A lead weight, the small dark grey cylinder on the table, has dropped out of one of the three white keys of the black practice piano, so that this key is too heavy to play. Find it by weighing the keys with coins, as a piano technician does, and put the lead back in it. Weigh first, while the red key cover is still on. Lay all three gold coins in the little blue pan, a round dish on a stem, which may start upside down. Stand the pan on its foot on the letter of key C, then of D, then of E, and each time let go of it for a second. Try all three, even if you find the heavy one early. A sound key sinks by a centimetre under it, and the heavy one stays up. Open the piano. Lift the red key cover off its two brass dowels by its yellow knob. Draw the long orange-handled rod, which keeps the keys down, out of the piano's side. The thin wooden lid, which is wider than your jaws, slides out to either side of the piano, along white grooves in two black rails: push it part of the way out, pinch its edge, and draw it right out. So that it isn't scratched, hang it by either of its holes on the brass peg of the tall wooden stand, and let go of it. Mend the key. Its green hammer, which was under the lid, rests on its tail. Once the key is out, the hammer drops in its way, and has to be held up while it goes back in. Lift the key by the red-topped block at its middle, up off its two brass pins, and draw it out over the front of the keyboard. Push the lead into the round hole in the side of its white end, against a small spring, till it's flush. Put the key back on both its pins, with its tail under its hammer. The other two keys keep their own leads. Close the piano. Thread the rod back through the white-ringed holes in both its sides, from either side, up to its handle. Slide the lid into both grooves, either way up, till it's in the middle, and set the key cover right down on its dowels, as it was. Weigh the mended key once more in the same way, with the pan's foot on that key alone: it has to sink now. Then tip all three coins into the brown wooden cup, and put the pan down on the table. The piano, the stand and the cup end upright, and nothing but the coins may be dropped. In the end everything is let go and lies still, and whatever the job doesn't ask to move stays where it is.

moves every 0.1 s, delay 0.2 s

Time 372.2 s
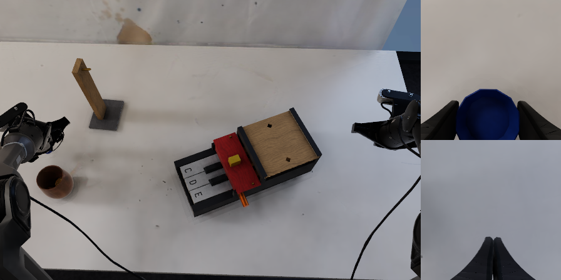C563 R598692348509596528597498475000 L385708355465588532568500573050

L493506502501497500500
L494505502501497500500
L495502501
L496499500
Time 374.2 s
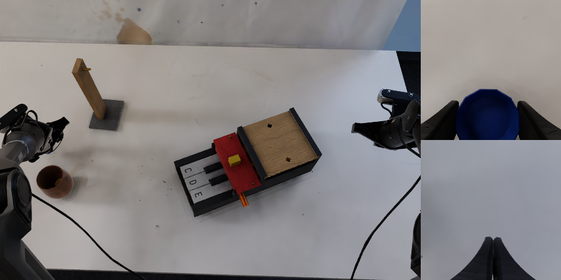C563 R598692348509596528597498475000 L383711356464588532566500575050

L499510498
L499511496
L499510495
L500510495
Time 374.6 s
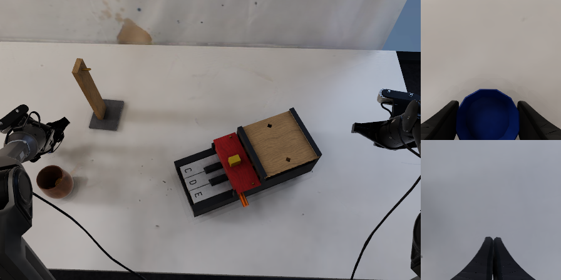C563 R598692348509596528597498475000 L383713357464587533566499575050

L500510495
L500509495
L500508494
L500506494
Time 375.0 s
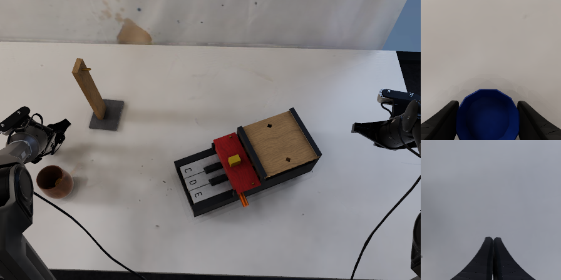C563 R598692348509596528597498475000 L383715357464587533566499575050

L500505495
L500504495499499500519
L500504495499499500519
L500503495499499500511
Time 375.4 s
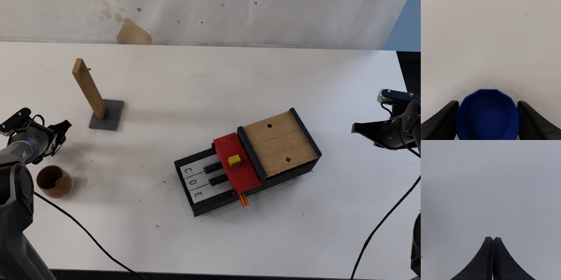C563 R598692348509596528597498475000 L383716357464587533566499575054

L501504494
L501504494
L501504494
L501504494
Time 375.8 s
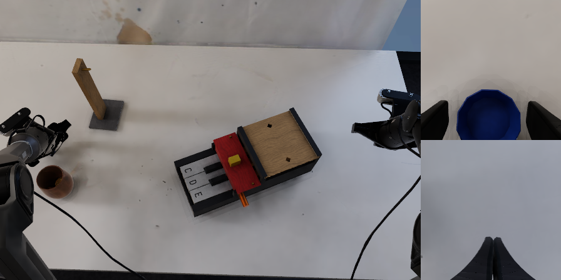C563 R598692348509596528597498475000 L382716357463587533566499575068

L501504494
L501503494
L501503495
L501504495
L501503495
L501503495
L500503494
L500503494
L501503495
L501503495
L501503495
L501503495
L501490494
L500477494
L500468494
L499464495
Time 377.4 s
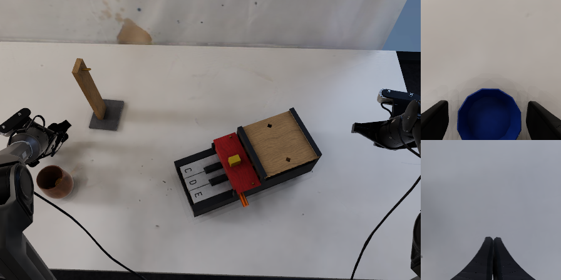C563 R598692348509595528597498475000 L383715357464587533566499575068

L499475495
L499486495
L499493495
L499495496
